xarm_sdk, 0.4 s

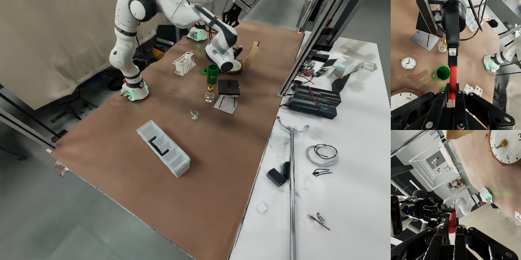R 476 -63 356, -43 90 0, -45 -21 -87, 16. L 452 -1 366, -24 -58 -78, -78 -36 51, 15. Camera 852 -1125 857, -29 49 -82, 88 48 -2
right.set_servo_cartesian([476.1, -63.0, 355.7, -89.8, 29.9, 25.4])
right.set_gripper_position(159)
left.set_servo_cartesian([452.5, -1.4, 365.8, 147.1, -21.5, -51.8])
left.set_gripper_position(149)

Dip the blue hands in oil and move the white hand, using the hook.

right.set_servo_cartesian([476.0, -63.1, 355.5, -89.8, 29.9, 25.4])
right.set_gripper_position(0)
left.set_servo_cartesian([452.7, -1.5, 365.9, 147.1, -21.5, -51.8])
left.set_gripper_position(349)
